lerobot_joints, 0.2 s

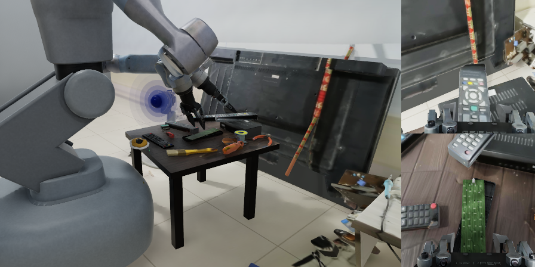R joints -23 55 -50 104 96 -25 63, 415 -46 55, 42 11 -90, 25 -97 0, 53. L joints 41 -83 5 -79 -27 42 -16, 608 -16 86, 68 -27 -69, -36 -93 1, 57. Camera -199 -1060 448, 49 80 -34, 85 -52 0
{"right_j1.pos": -23.0, "right_j2.pos": 55.2, "right_j3.pos": -49.5, "right_j4.pos": 103.9, "right_j5.pos": 96.1, "right_j6.pos": -24.8, "right_j7.pos": 63.4, "right_grip.pos": 51, "left_j1.pos": 40.8, "left_j2.pos": -82.9, "left_j3.pos": 4.6, "left_j4.pos": -79.1, "left_j5.pos": -27.1, "left_j6.pos": 41.8, "left_j7.pos": -15.5, "left_grip.pos": 55}

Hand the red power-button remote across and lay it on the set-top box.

{"right_j1.pos": -20.0, "right_j2.pos": 53.3, "right_j3.pos": -49.8, "right_j4.pos": 108.3, "right_j5.pos": 98.2, "right_j6.pos": -26.6, "right_j7.pos": 64.4, "right_grip.pos": 51, "left_j1.pos": 41.4, "left_j2.pos": -76.6, "left_j3.pos": 7.8, "left_j4.pos": -84.1, "left_j5.pos": -31.5, "left_j6.pos": 42.3, "left_j7.pos": -16.0, "left_grip.pos": 55}
